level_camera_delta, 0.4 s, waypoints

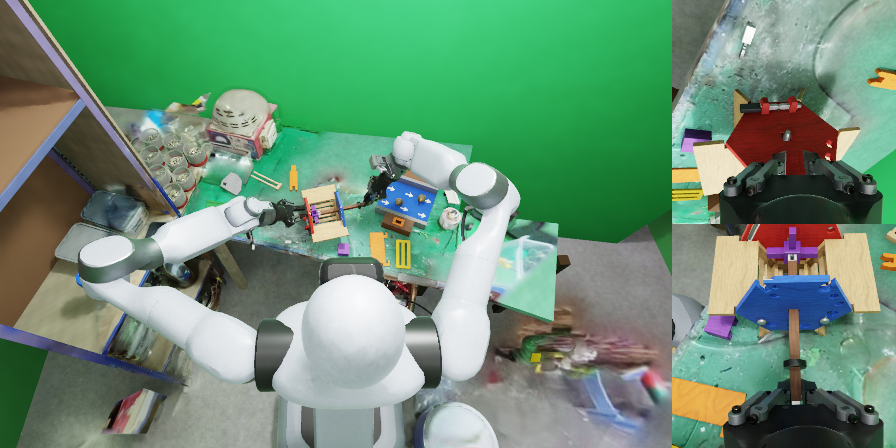R 112 1147 707, -39 92 -9, -23 -1 97, 12. L -101 1117 653, 51 72 46, -43 -25 87, 19. Camera 1247, 1 88 48, 100 -1 0

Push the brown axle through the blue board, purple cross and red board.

R487501497500500500497 L500500500500500500501
